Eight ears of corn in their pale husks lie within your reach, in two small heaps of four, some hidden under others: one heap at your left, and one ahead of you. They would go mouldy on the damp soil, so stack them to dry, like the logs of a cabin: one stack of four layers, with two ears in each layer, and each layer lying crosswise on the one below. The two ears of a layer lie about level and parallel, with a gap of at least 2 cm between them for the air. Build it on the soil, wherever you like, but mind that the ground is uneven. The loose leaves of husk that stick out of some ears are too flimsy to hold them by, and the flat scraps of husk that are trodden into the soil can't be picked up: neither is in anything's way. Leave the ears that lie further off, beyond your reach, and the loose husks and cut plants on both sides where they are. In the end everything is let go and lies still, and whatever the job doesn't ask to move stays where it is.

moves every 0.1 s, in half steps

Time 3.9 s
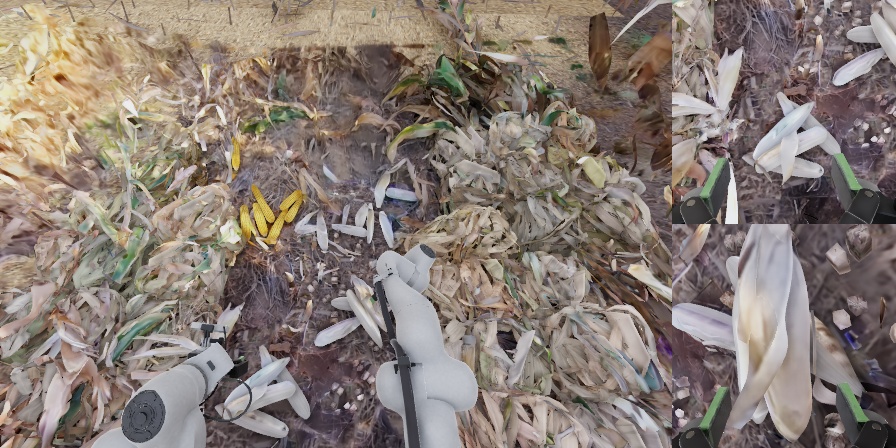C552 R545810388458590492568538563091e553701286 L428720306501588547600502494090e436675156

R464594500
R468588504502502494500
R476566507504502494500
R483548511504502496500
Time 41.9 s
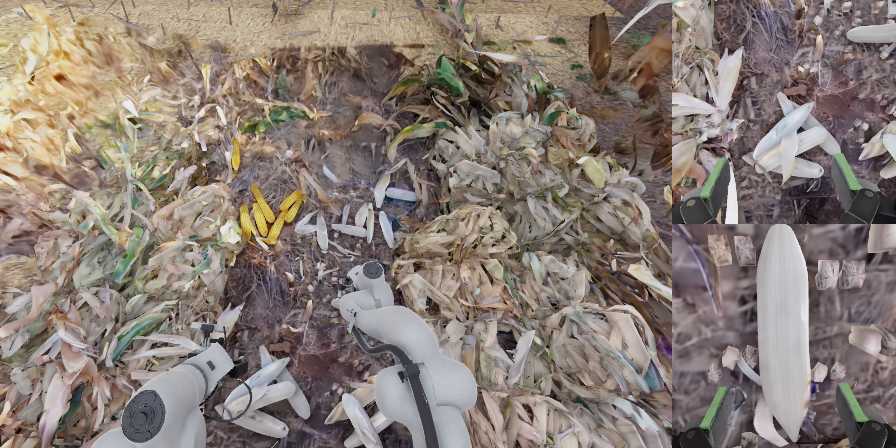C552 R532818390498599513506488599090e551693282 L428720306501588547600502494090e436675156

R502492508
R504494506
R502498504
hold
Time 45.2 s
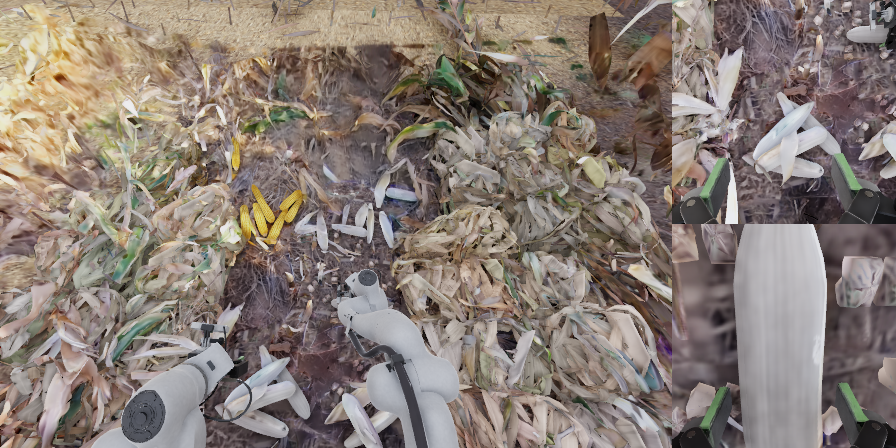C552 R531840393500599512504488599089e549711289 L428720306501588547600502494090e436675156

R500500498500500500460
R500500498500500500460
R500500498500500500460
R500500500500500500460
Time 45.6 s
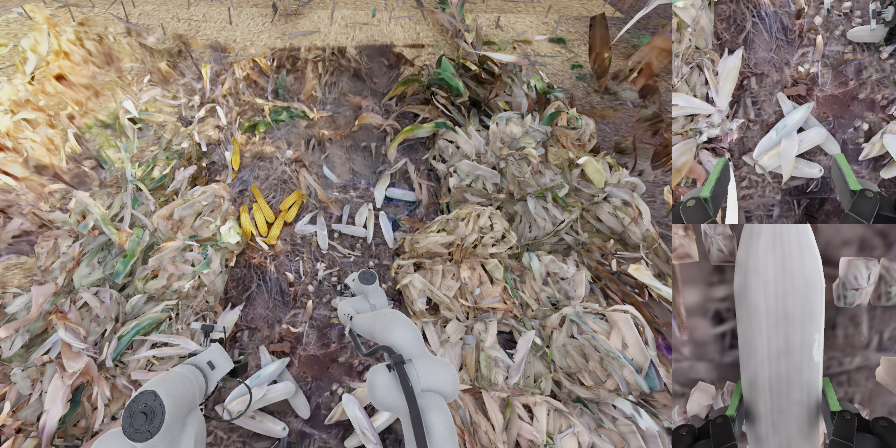C552 R531839393500599512504488599064e549710289 L428720306501588547600502494090e436675156

R500500500500500500460
R500500500500500500460
R500500500500500500460
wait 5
R500480500
R500462498
R500434496
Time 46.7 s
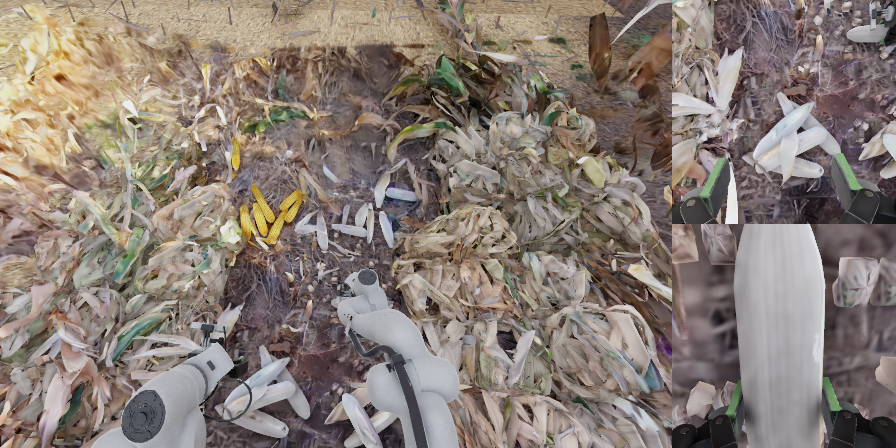C552 R531839394500599512504488599064e549710288 L428720306501588547600502494090e436675156

R500408494
R501368482498502500490
R504338462496504500490
R508318421490518505490
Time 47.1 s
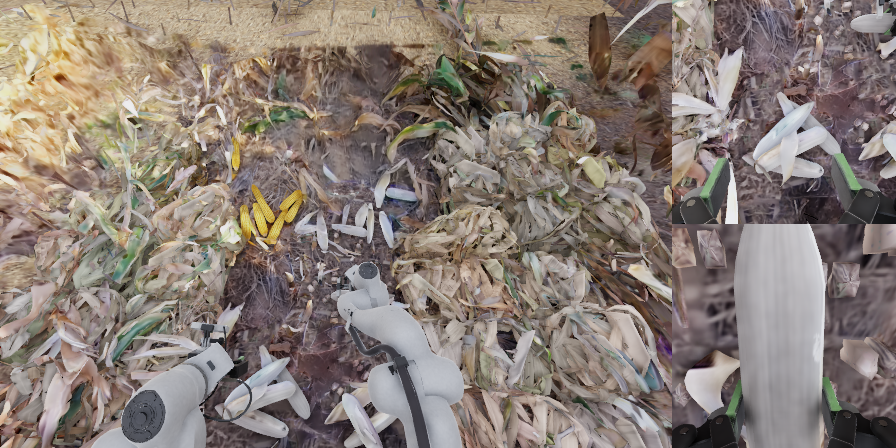C552 R531825397500599515506485599064e549701286 L428720306501588547600502494090e436675156

R512310387486530507490
R517332341483538511490
R521356305483544513490
R525402274483546515490
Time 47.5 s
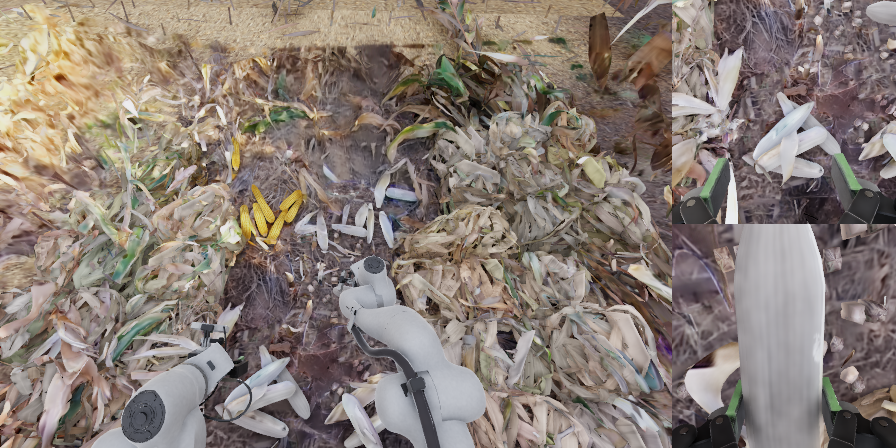C552 R533804383499599511525490596064e550681275 L428720306501588547600502494090e436675156

R526436256483546515490
R526470254487546515490
R524490256489548515490
R525502262491548513490
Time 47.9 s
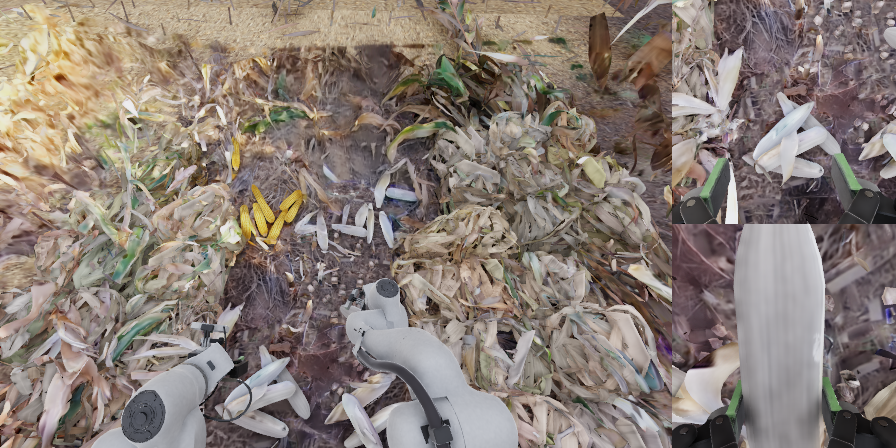C552 R537802354495600503548499588064e553665260 L428720306501588547600502494090e436675156

R525506268491548513490
R523508274493548512490
R524510280495548512490
R526514286495546510490
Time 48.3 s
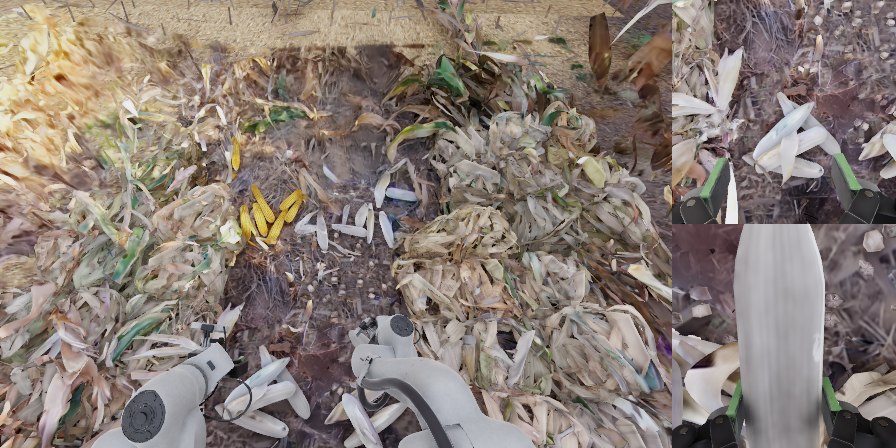C552 R540808324489599500568508573064e554657248 L428720306501588547600502494090e436675156

R526516292495546510490
R526522314496540508490
R525526338498532506490
R522530385500518502490
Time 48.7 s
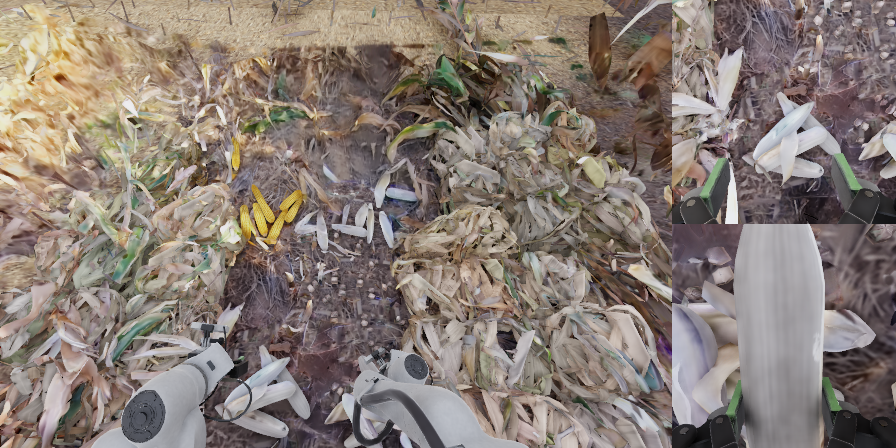C552 R543815299484599499582514555064e554654242 L428720306501588547600502494090e436675156

R518534425502508500490
R512520459
R509512479
R507504488
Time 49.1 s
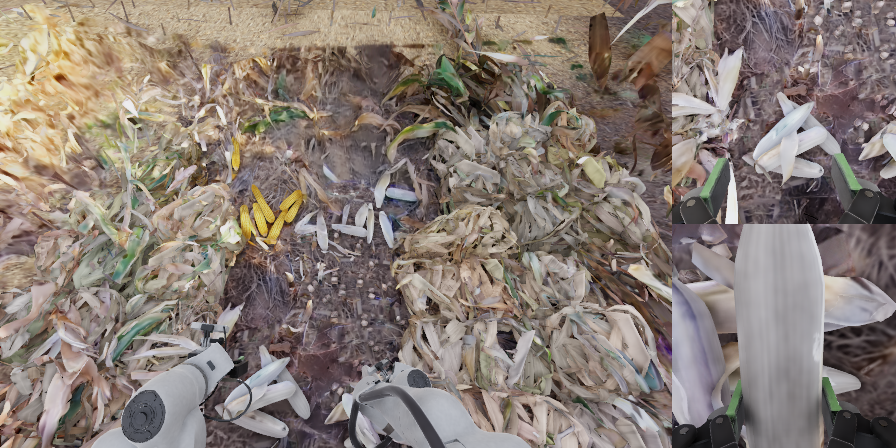C552 R544818293484599499584514552064e553655243 L428720306501588547600502494090e436675156

R506498492
R504496492
R502494492
R502494492
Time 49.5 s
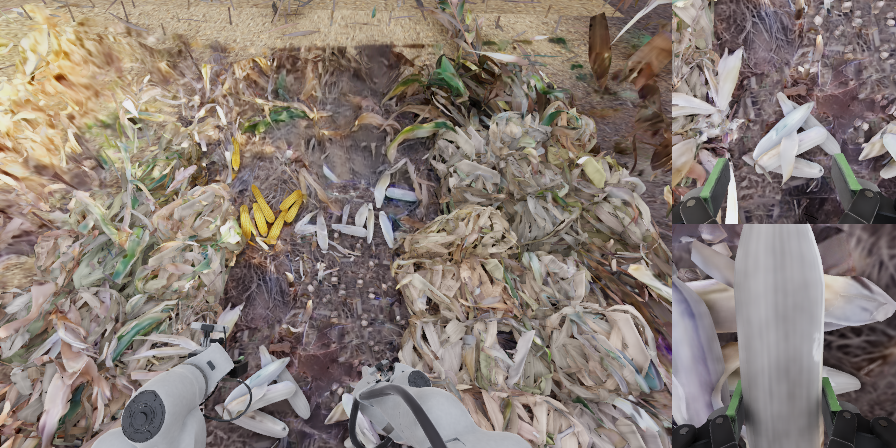C552 R544818292484599500584514553064e554655244 L428720306501588547600502494090e436675156

R504496492
R504496492
R504496494
R502494496
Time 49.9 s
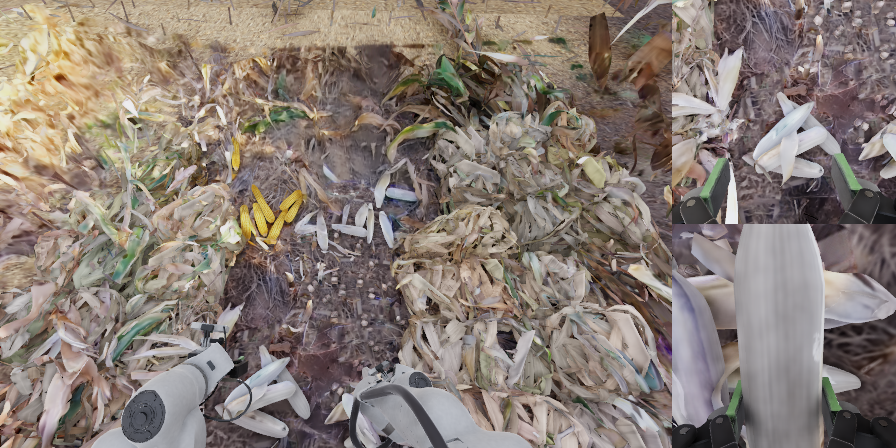C552 R545819292484599500583514553064e554655244 L428720306501588547600502494090e436675156

R500494498
R500494500
R498496500
hold
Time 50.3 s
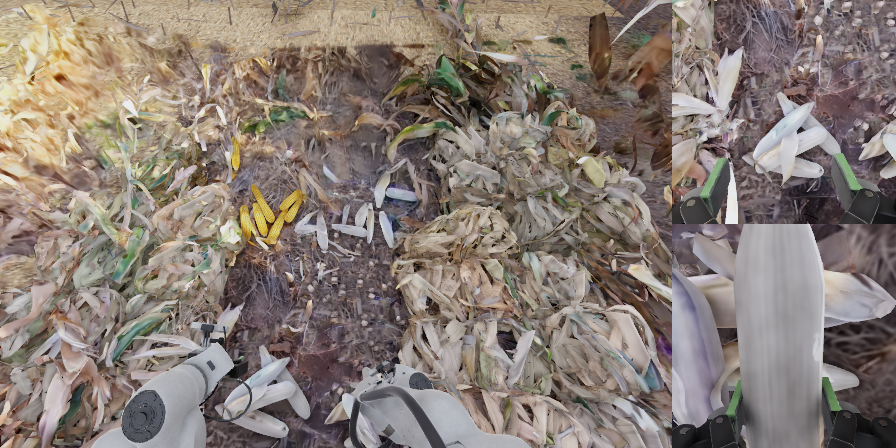C552 R545818292484599500583513554064e554654243 L428720306501588547600502494090e436675156

hold
hold
hold
R498516500498502502490
R496530500
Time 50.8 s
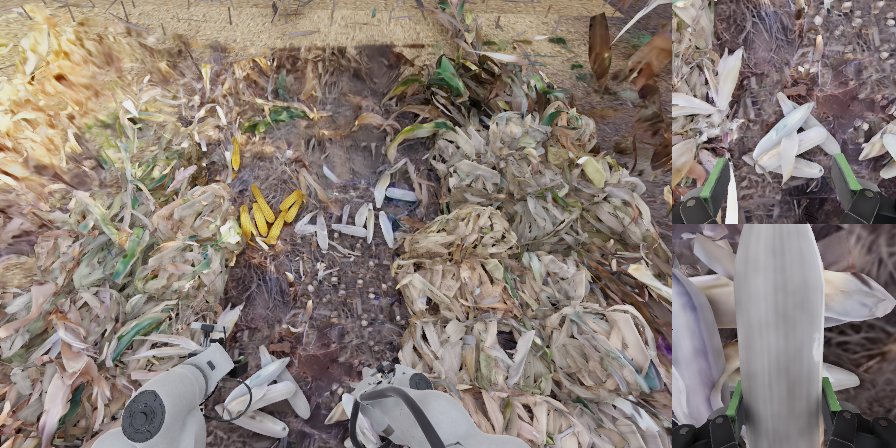C552 R545818291484599501584513553064e554655243 L428720306501588547600502494090e436675156

R498542500
R500550504500502502490
R501550510
R501546514
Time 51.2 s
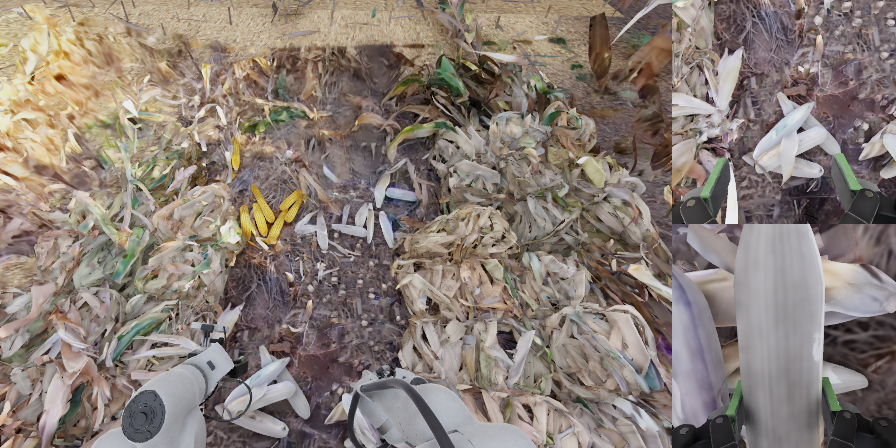C552 R545822290484599501584514552064e555657247 L428720306501588547600502494090e436675156

R501538516
R499528516
R499520514
R497516514
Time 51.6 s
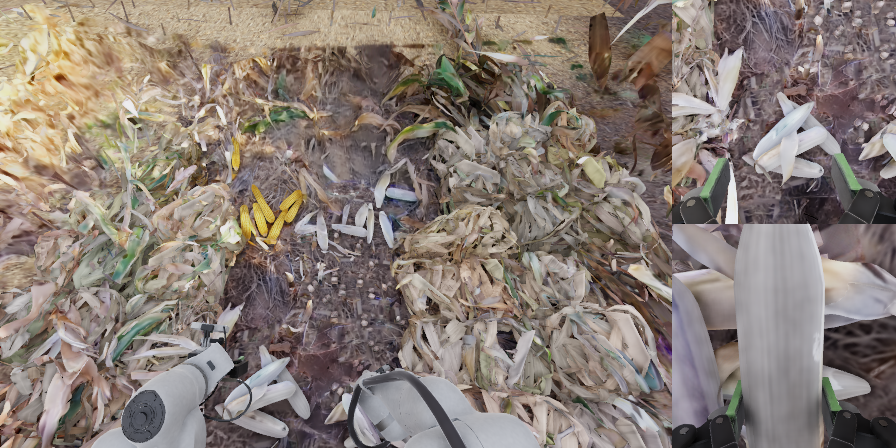C552 R545824290483599501584514552064e557659251 L428720306501588547600502494090e436675156

R499514512500500500526
R499514512500500500526
R499514510500500500526
R500512506500500500520
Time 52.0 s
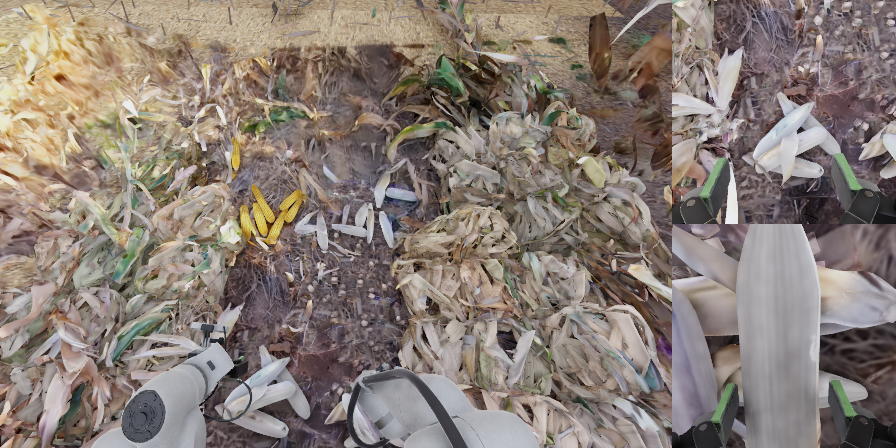C552 R545824292483599501584514552085e557659252 L428720306501588547600502494090e436675156

R500512500498500500511
R500508496
R500504496
hold
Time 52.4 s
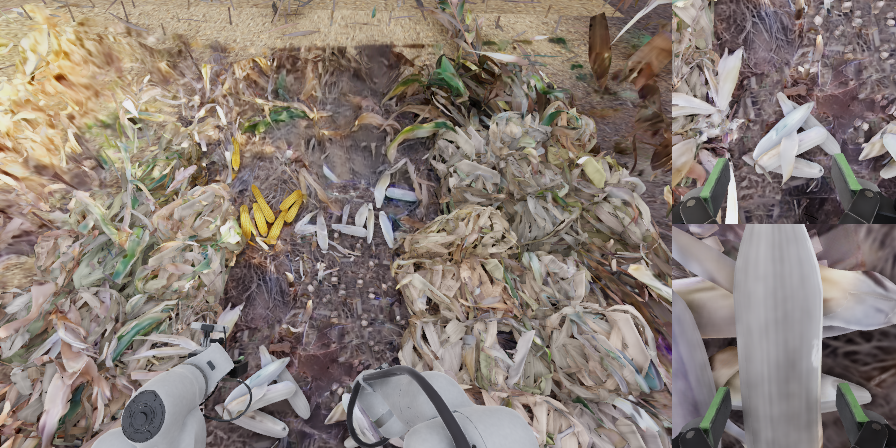C552 R544826292483599501584514552091e557660254 L428720306501588547600502494090e436675156

hold
hold
hold
hold
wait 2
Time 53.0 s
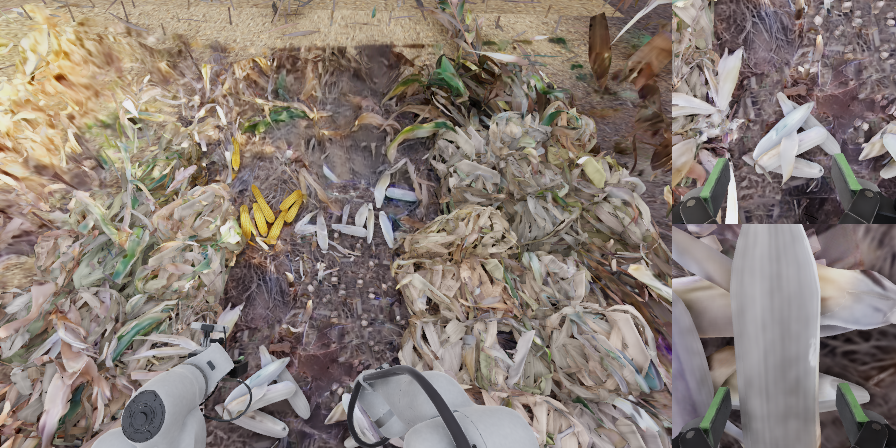C552 R545826292483599501584514552091e557661254 L428720306501588547600502494090e436675156

hold
hold
hold
R502478498 L508522500498504502480
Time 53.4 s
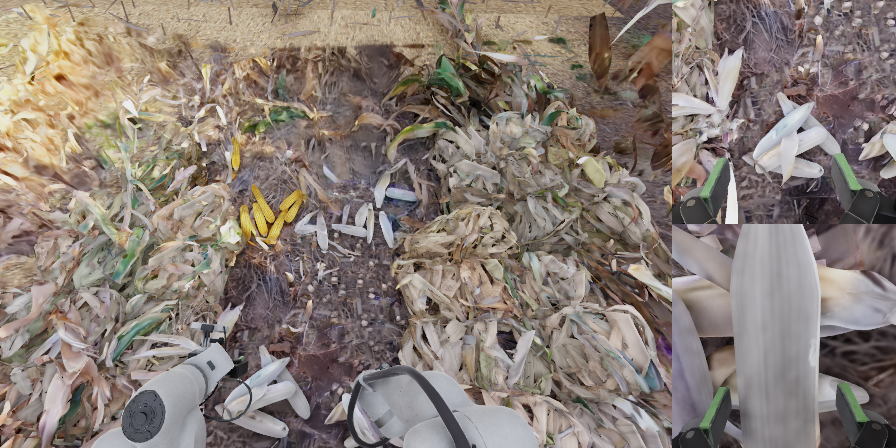C552 R545826292483599501584514553091e557660253 L428720306501588547600502494089e436675156

R506458498 L514542499496510502480
R508438496 L530588500488526509483
R507422490 L544624502481542513494
R515404485500506504500 L554656505475556517500
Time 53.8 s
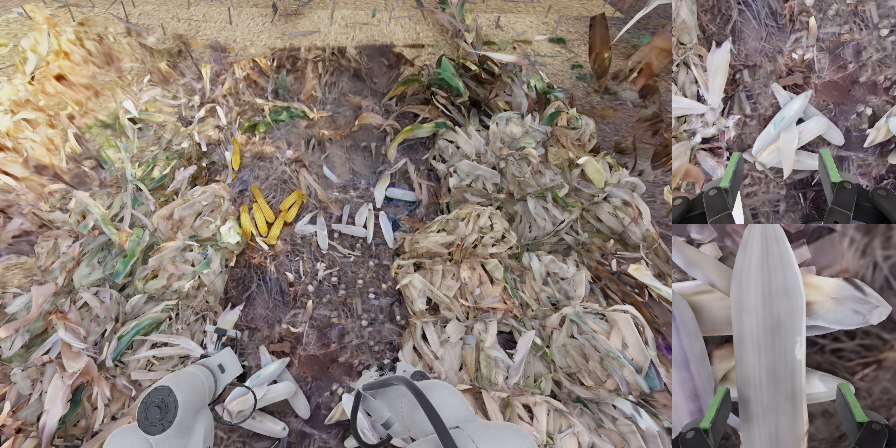C552 R547820294484599501584513553091e555656245 L432731305503591541598505481070e434672159

R525392481500510506500 L558672507471566520500
R551370479503518510500 L561680509469570520500
R575352480505526514500 L561684511467572520500
R601340480507532516500 L559686511467572522500
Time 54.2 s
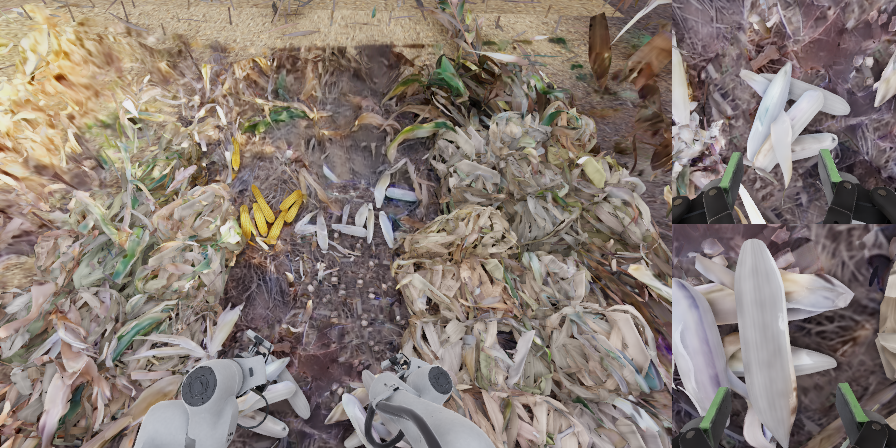C552 R554803295479598503587517546091e555649224 L441756304505596526585509449070e428661174

R617336479507534516500 L557688511465572522500
R623340479507536516500 L555690511465570522500
R621346479507536516500 L553692511465570524500
R619350485507536518500 L545678516467566522500
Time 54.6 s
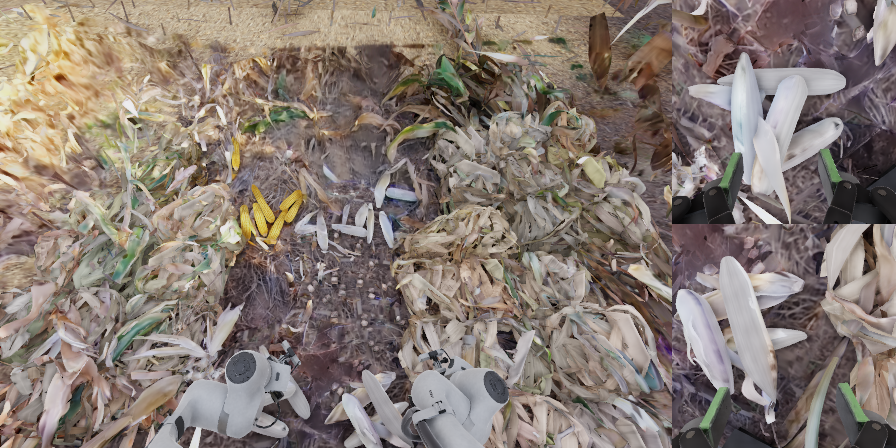C552 R572780294473595512592523531091e552648198 L450782303501600509561507421070e430650204

R620352491505536518500 L537668518469562522500
R622354497505536518500 L521640521477546517500
R624356501503534518500 L511616519485534513500
R618368503501532518500 L503574518490520507500
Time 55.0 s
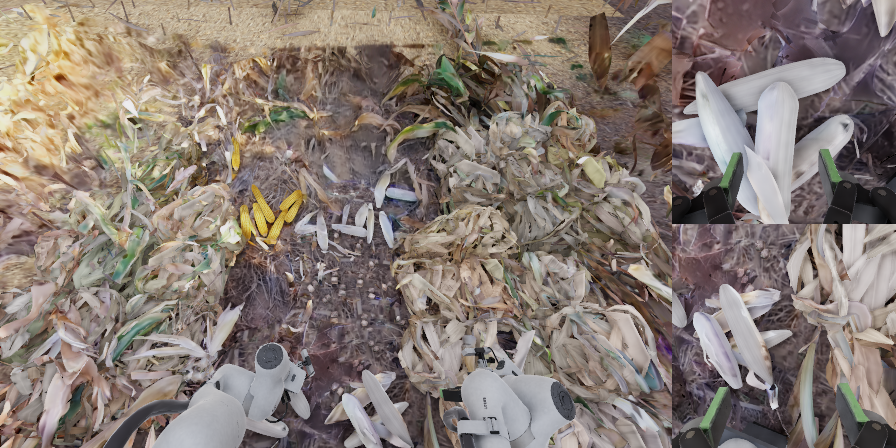C552 R590757293467592522594530515091e548651188 L454802304494600498543501410070e439649231

R614380506501530516500 L501540514496512504500
R591418511499522512500 L501516512498508502500
R571452514497514510500 L502502508502506500500
R543484514494506506500 L504498506
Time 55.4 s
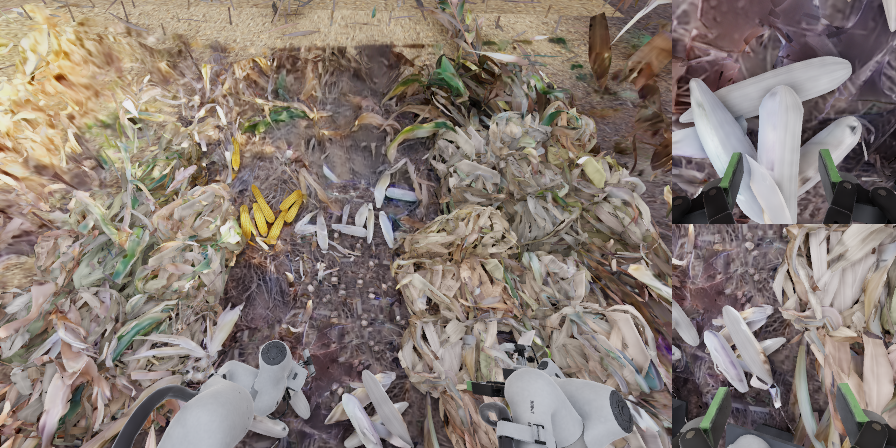C552 R603744294466589529594534505091e549651188 L454805305492600496540500408070e441650238

R525500511492502506500 L502500502
R514506507492500504500
R510504503494500504500
R508500504
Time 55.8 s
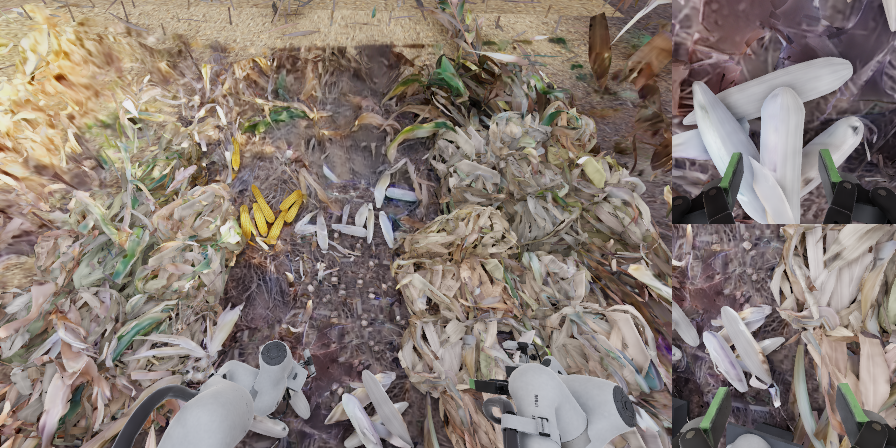C552 R604744295465590528594535504091e551650190 L454805305493600497539500408070e441650238

R508498502
R508498502
R506500502
R502502502
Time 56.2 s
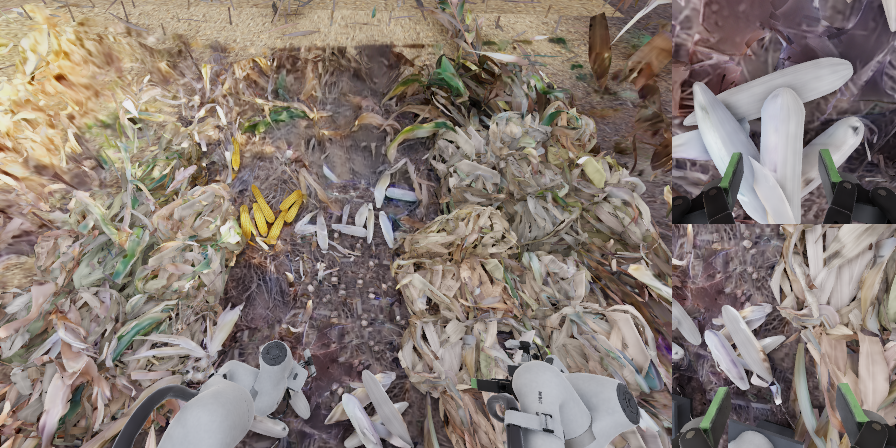C552 R605744295464590527593536503091e551649192 L454805305493600497538500408070e441650238

hold
hold
hold
hold
